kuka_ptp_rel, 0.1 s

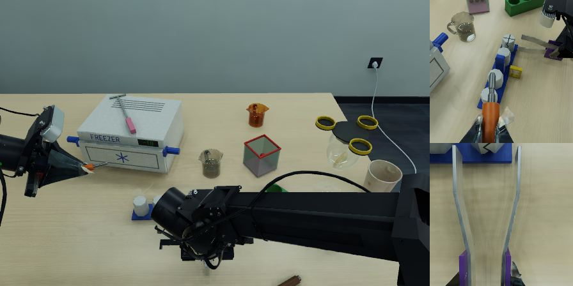R joints 57 118 88 -43 23 53, 299 43 39, 44 1 -90, 1 -100 0, 29. L joints 19 105 95 -81 57 95, 371 284 196, 25 -80 -55, -95 -30 0, 13. Camera -34 30 605, 76 0 -65, -1 -100 0

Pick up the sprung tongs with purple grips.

R: PTP_REL {A1 -0.06, A2 0.27, A3 -0.48, A4 0.92, A5 -0.02, A6 -0.07}
R: GRIP(26.1)
L: GRIP(0.0)
